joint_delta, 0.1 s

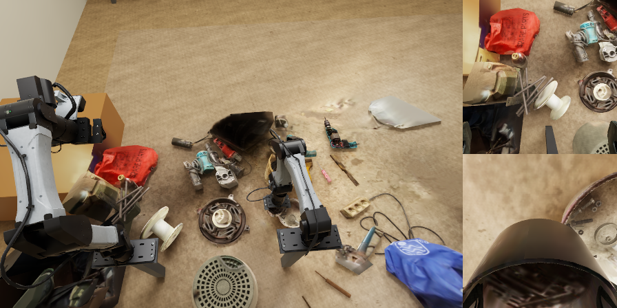R joints 7 177 66 21 0 6, 248 -281 139, -1 0 -100, 1 -100 0, 80. L joints 13 77 97 -85 5 11, 269 358 798, 44 1 -90, 2 -100 -1, 98. Camera -198 -37 1412, 52 -3 -85, -7 -100 -1

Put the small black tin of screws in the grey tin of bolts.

R364519503516499458459
